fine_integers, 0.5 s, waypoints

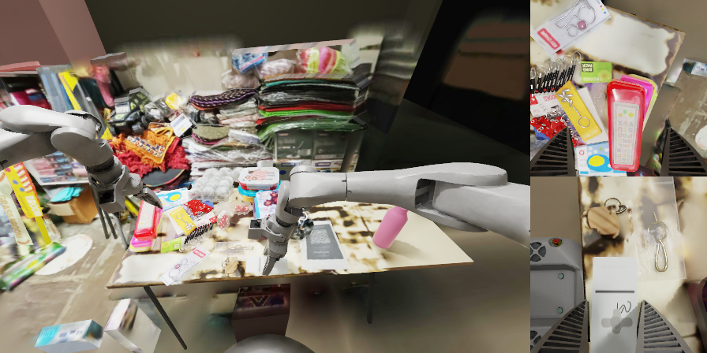R 429 20 16, 1 21 -98, 100 -3 0, 65. L 524 460 179, 24 9 -97, -34 94 0, 119. Base. Camera 54 26 684, 80 0 -60, 0 -100 1
42854,2040,1635,-21441,-20809,-2272,6537,52390,45997,17911,-5035,28403,625,11901,0,0,0

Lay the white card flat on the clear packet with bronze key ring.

42805,2061,1652,-21425,-20817,-2276,5958,52390,45997,17904,-5063,28404,636,11901,0,0,-2
